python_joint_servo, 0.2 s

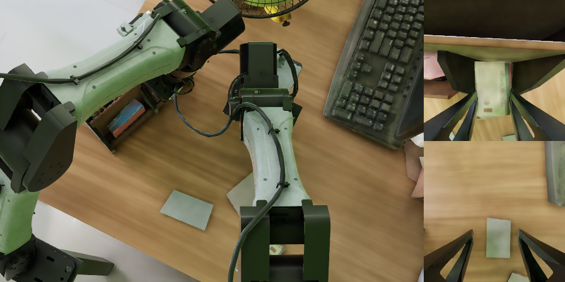R joints 27 121 85 -36 9 26, 426 -47 36, 34 0 -94, -1 -100 -1, 76. L joints -21 123 100 -71 -20 -95, 393 140 83, 7 34 -94, 96 -28 -3, 51. Camera 109 -93 947, 24 11 -97, 43 -90 0
right.servo_j([0.466, 2.107, 1.481, -0.629, 0.150, 0.448])
right.gripper.move(0.076)
left.servo_j([-0.363, 2.145, 1.753, -1.237, -0.347, -1.660])
left.gripper.move(0.051)

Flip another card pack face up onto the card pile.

right.servo_j([0.465, 2.133, 1.451, -0.601, 0.158, 0.453])
right.gripper.move(0.077)
left.servo_j([-0.359, 2.131, 1.746, -1.214, -0.339, -1.656])
left.gripper.move(0.045)
